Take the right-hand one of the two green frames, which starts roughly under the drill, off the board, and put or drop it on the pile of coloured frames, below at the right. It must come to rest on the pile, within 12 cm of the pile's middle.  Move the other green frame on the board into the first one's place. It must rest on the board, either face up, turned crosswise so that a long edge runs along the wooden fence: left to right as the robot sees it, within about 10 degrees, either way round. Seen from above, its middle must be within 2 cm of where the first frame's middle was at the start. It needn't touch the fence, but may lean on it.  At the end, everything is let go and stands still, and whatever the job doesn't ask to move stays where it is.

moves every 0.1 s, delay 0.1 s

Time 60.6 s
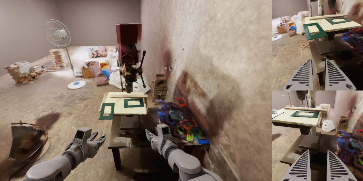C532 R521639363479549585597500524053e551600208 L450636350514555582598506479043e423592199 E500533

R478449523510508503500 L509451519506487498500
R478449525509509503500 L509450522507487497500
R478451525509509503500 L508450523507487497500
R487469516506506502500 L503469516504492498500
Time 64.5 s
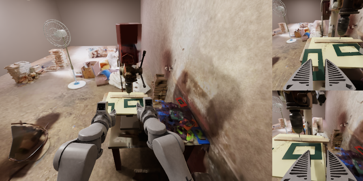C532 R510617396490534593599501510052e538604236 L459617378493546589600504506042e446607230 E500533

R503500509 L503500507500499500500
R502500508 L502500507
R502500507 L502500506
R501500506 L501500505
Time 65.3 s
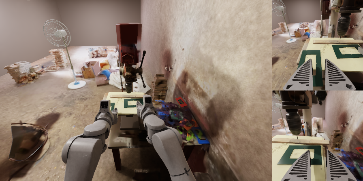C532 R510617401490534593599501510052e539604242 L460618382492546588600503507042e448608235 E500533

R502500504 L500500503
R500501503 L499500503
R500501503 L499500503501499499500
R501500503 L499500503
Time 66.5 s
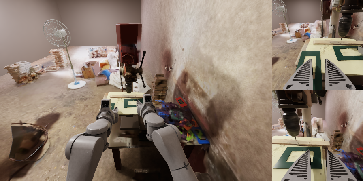C532 R510617404490534593599501510052e541605245 L460619385492545589600503508042e447608236 E500533

R502500502
hold
hold
hold
hold
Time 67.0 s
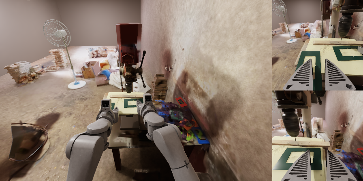C532 R510617405490534593599501510052e542605246 L461619385492545589600503508042e447608237 E500533

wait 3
R499501500
R499502500
R499502500
R499502499
R499503499
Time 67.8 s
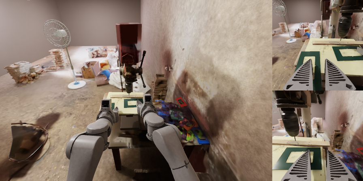C532 R510618405490534594599501510052e542605246 L461619385492545589600503508042e447608237 E500533

R499504499
R499504500
R499504500500500501500
R500503500
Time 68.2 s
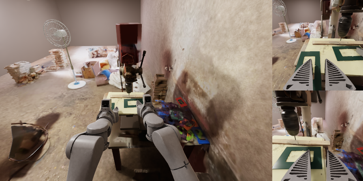C532 R510619405490534594599501510052e542605246 L461619385492545589600503508042e447608237 E500533

R500504499
R501504500
R501504500
R500504500
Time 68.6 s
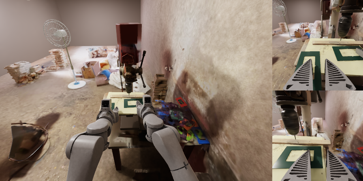C532 R510620405490534594599502510052e542605246 L461619385492545589600503508042e447608237 E500533

R500504500
R500500500
hold
hold
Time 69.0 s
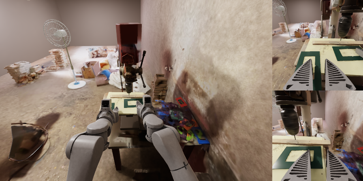C532 R510620405490533594599502510052e542605246 L461619385492545589600503508042e447608237 E500533

hold
R500502500
R500504501
R500504501500500500460
R500503500500500500460
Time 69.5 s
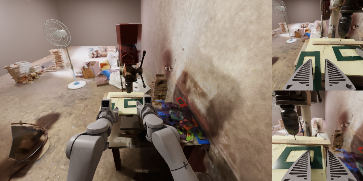C532 R510620406490533594599502510033e542605246 L461619385492545589600503508042e447608237 E500533

R501503499500500500467
R500503499500500500480
R500503499500500500480
R500503499500500500480
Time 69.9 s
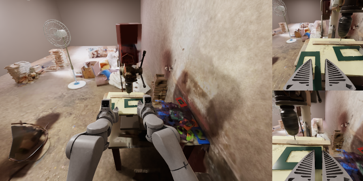C532 R510620406490533594599502510021e542605246 L461619385492545589600503508042e447608237 E500533

R503495497
R506487495
R505489497
R502497499
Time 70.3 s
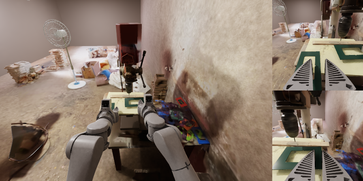C532 R511616405490533594599502510021e542605245 L461619385492545589600503508042e447608237 E500533

hold
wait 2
L499501500
L499502501499499500500
L500503501
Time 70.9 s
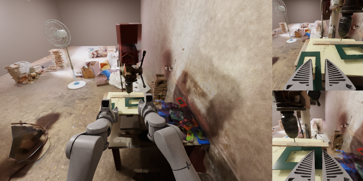C532 R511616405490533594599502510021e542605245 L460619385492546589600503508042e447608237 E500533

L501503500
L501503499
L500503500
L500504500
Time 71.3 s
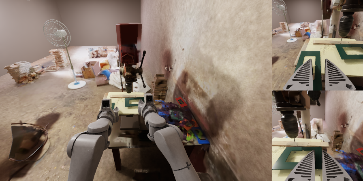C532 R511616405490533594599502510021e542605245 L461620386491546588600502508042e448608237 E500533

L500505499
L500505499
L500505498
L499504499e494500500
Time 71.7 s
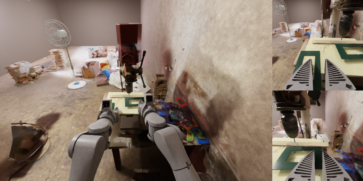C532 R511616405490533594599502510021e542605245 L461620386491546588600502508042e448608237 E500533

L499505499e493500500
L498504499
L499505499
L499505499
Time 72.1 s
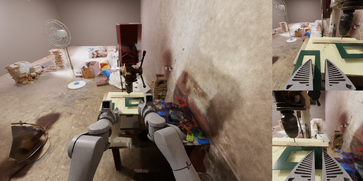C532 R511616405490533594599502510021e542605245 L461621386491546589600502508042e446608237 E500533

L500500500
L500500500500500500500
hold
hold
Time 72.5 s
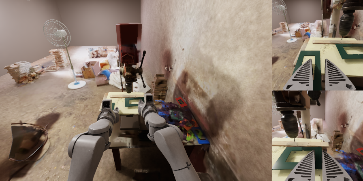C532 R511616405490533594599502510021e542605245 L461621386491545589600502509042e446608237 E500533

L500504499
L500506499
L500504499500500500460
L500504499499500500460
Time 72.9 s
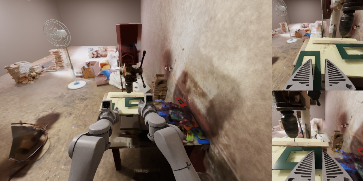C532 R511616405490533594599502510021e542605245 L460621387491545589600502509022e446608237 E500533

L501504498499500500478
L501503498499500500487
L501503498499501500487
L501503498499501500487
L501495498
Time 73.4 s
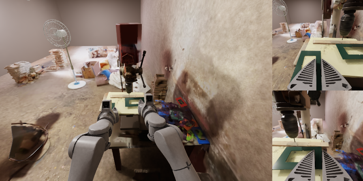C532 R511616405490533594599502510021e542605245 L460621387491545589600502509014e446608237 E500533

L502486497
L502487498
L501493500
hold
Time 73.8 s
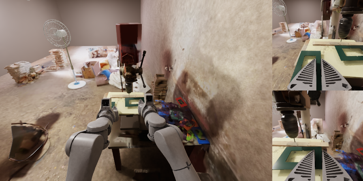C532 R511616405490533594599502510021e542605245 L461618386492546589600502508014e446608238 E500533

hold
R506500499499501500490 L502499500500502501490
R512500499 L504499501500504501490
R514500499499501500490 L504499502500506501490
R514501499499501499490 L504499502500506501490
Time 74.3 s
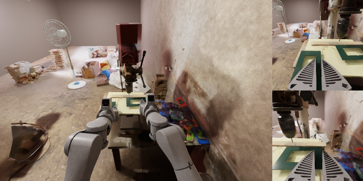C532 R515616405491534594600502509021e543605245 L462618386495546589600503504014e444608239 E500533

R514500498499502499490 L504499501500506501490
R514500498 L504499501500506501490
R511500499 L502499501500505501490
R511501499499501500490 L503499501500505501490
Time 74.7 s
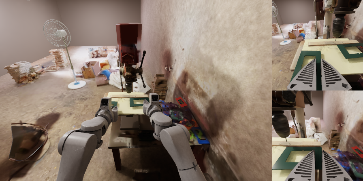C532 R521616404493535594600502507021e544606245 L464618387502546589600504496014e438607240 E500533

R513501499 L504499501500505501490
R514500499499502500490 L504499501500506501490
R514500499 L504500501500506501490
R515500499 L504500501500506502490
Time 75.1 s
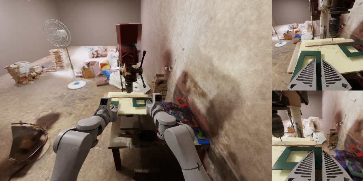C532 R526616404495536593600502505021e545606245 L465618387509546588599504488014e433606241 E500533

R515501499499502500490 L505500502500506501490
R510501498 L502500502500505501490
R510500499 L502499501500505501490
R514500499499501500490 L504499501500505501490
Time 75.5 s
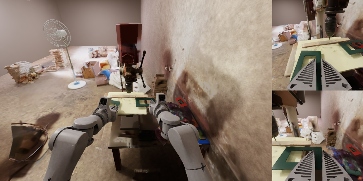C532 R531617403496537593600502503021e546606245 L467618387515546587598505480014e428605242 E500533

R515500499499502500490 L504500502500506501490
R514500499 L504500502500506501490
R514500499499501500490 L503499502500506501490
R514501498499501500490 L505499502500506501490
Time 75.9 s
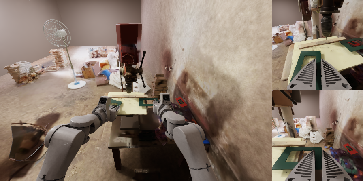C532 R537617403498538593600502501021e547606245 L469618387521547586596506473014e424604243 E500533

R510500499 L502499502500504501490
R510500499499501500490 L503499502500505501490
R512500499 L504499502500506501490e483492506
R514499499500502500490 L503499502500506501490
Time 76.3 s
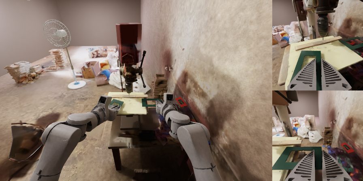C532 R542617402500539592600502500021e549607245 L471618388528547583593507465014e418601245 E500533

R515499500 L502499502500506502490
R515500499499502500490 L503499502500506501490
R514499499 L503498503501506501490
R509499500 L502499502501504501490
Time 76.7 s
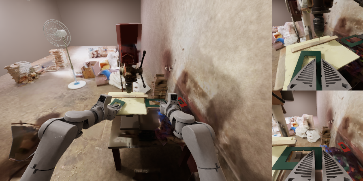C532 R548617402502540592600502497021e550607245 L472618388533548581591508458014e413599247 E500533

R510499500500501500490 L503499501500504501490
R513500500499502500490 L504499501500505501490
R514501500 L503499503500506501490
R514500500499501500490 L503499502500506501490
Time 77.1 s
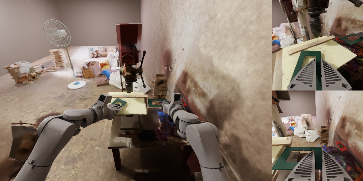C532 R553618402503541591600502495021e551607246 L474618389538548579587509452014e410596249 E500533

R514500500499502500490 L503499503500506501490
R514499500 L504499502500506501490e485488508
R510499501 L502499502500504501490e488490506
R509502502500501499490 L501499502501504501490
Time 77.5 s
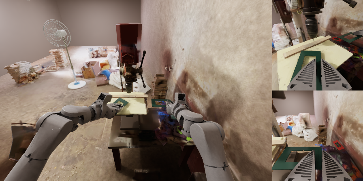C532 R559618402505542591600502493021e552607247 L475618389544549575583509445014e405592252 E500533

R510506503 L504500501500506501490
R513507504499502500490 L505500501500507501490
R513507505 L504499502500506501490
R510507505 L504499502500506501490
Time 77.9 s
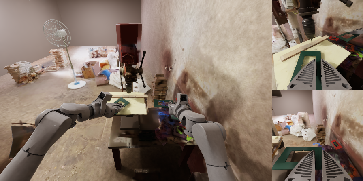C532 R564621402507543590600501491021e553607247 L477618390550549571578510438014e401589255 E500533

R511507505500501500490 L505499502500506501490
R508504503 L503499502500504501490
R505505505 L503499502500505501490
R506508506 L504499501500506501490
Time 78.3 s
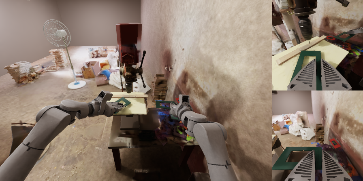C532 R567624403508544590600501491021e554607248 L479618390554550567573510433014e399586258 E500533

R507511507500501500490 L503499502501506501490
R507511507 L504499502500506501490
R507510507500502500490 L504499502500506501490
R508509507 L504498502500506501490
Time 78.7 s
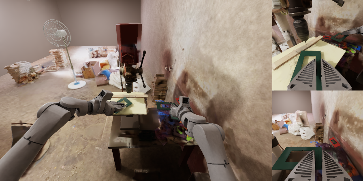C532 R569629405509544589599501490021e555607249 L480618390559551563568511427014e397583261 E500533

R506506506 L503499501500504501490
R507506506 L502498502501504501490
R507508507 L504499501500506500490
R509510507500501499490 L503500502500506501490
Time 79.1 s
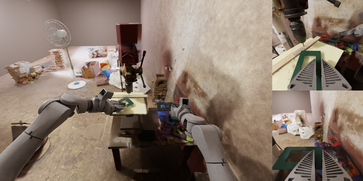C532 R571633407509545589599502489021e555607250 L482618390563551558562511422014e396580264 E500533

R508510507 L503498503500506501490
R508510508500502499490 L503498503501506501490
R509510508 L502498504501506501490
R507506506 L501499503500504501490
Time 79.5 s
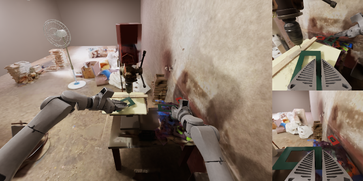C532 R573638409511545588599501488021e556607251 L484618391568552552555511418014e395578268 E500533

R507506506 L500499504500504502490
R507508507 L502500502501505502490
R509510507500501500490 L502498503501505501490
R509509507 L502499503500506501490
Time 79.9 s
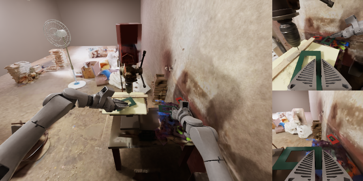C532 R576642411511546588599501487021e557607252 L485618391570553548550512414014e395575272 E500533

R508509508500501499490 L502499504500506502490
R507509508 L501498505501506502490
R506506506 L501498503501504501490
R506506506500501500490 L501498503501504501490
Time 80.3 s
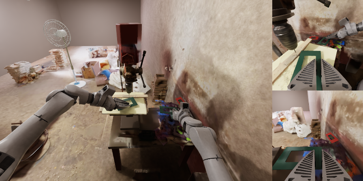C532 R578647413512546588599501486021e557607254 L487618392573554542542512410014e396572277 E500533

R507508507 L503500502500505501490
R507509508500502499490 L502499503501506501490
R507510508 L503498503501506501490
R507509508 L503498503500506501490
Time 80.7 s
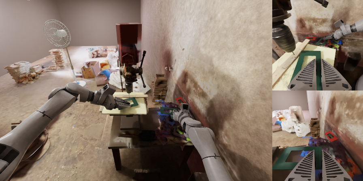C532 R581651415513547587599501484021e557606257 L488618392576554536535512407014e397570280 E500533

R507509508 L503498504500506501490
R506506506 L502498504501504501490
R507506506500501500490 L503498503501504501490e500487511
R508508507 L503500501500505501490e500485513
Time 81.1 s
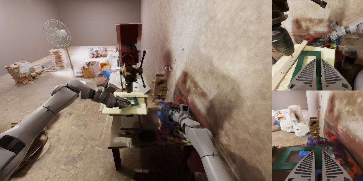C532 R583655417514547587599500484021e558606259 L490618392578555530528512405014e398568285 E500533

R508509508 L499496506501505501490
R507509508500501499490 L501496505501506501490
R507508508 L504498503501506501490
R507507507 L503498503501505501490
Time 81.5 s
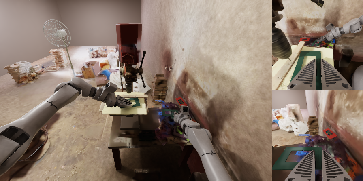C532 R585660419515548586599501483021e558605262 L491618393579556524520512403014e400563291 E500533

R506506506501501499490 L503499502500504501490e502484513
R504502505 L501500502e499483510
R504502505 L497496507502502501490
R504503505 L501499505501503501490
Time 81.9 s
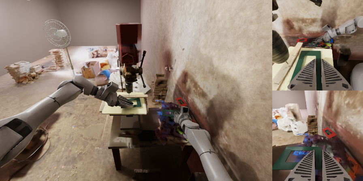C532 R587663421516548586598500482021e558604264 L492618393580557519515513402014e401559295 E500533

R504504505500501500490 L505501502500503501490
R505503505 L505501502500503501490
R504502505 L504502502501503501490e505488511
R503502504 L503501502501503500490e504486510
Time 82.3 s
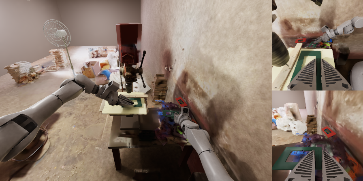C532 R588666422516549586598500481021e558604266 L495620393580557515510512401014e404557299 E500533

R503501504 L499496506
R503501504 L500497505501502500490
R503501504 L503500500
R503500504 L503501501500502501490
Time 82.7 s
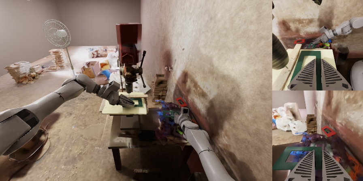C532 R589668422516549586598501481021e559603267 L495619394581557514508513401014e405554301 E500533

R503500504 L502502501e504489508
R503500504500501499490 L502501501e503487508
R503500503 L498496505501501500490
R502499503 L498497504
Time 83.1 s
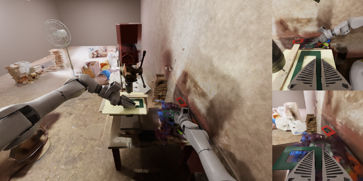C532 R590669423517549586598500481021e559603269 L496620394581558512506512401014e407551304 E500533

R502500502 L502499501500502500490
R502499503 L502501500
R503500503
R503499503 L501502500501501501490e502491505
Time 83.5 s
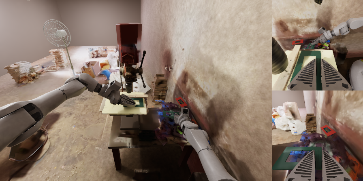C532 R590670423517549585598500480021e559603269 L497620395581557511505512401014e408550305 E500533

R502499503 L501502500e503489506
R502499503 L498496505501501501490
R502499503 L499498503
R502499503 L502499501
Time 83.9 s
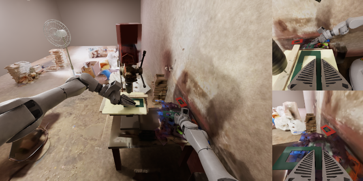C532 R590670424517549585598500480021e559602270 L497620395581558510503513401014e409547307 E500533

R502499503
R502498502
R502497502 Le503496503
R501497502 Le503496503
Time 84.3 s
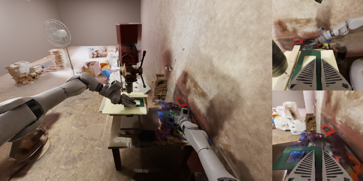C532 R591671424517549585598500480021e559602270 L498621395581558509503512401014e410547307 E500533

R501497502 L498498502
R501497502 L499499501
R500498502
hold
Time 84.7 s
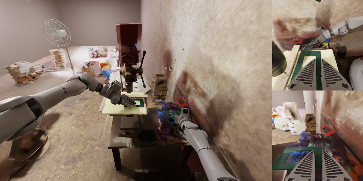C532 R591670424517549586598500480021e559602271 L497621395581558510502513401014e410546308 E500533

hold
hold
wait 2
R500500500500500500540 L500500500500501500529
R500500500500500500540 L500500500500501500529
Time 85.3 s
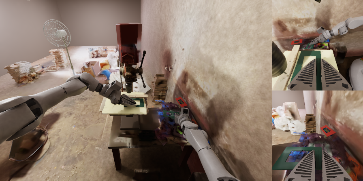C532 R591670424517549586598500480027e559602271 L497621395581558509502513401018e410546308 E500533

R500500500500500500533 L500499501500501500524
R500500500500500500507 L500500500500500500505
hold
hold
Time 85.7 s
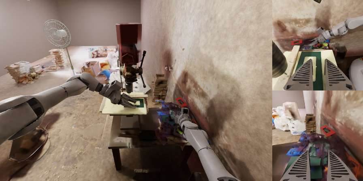C532 R591670424517548586598500480058e559602270 L498620395581558509502513401041e410546308 E500533

hold
R500483491 L488483496
R500466483 L477463492
R501461476 L470452493
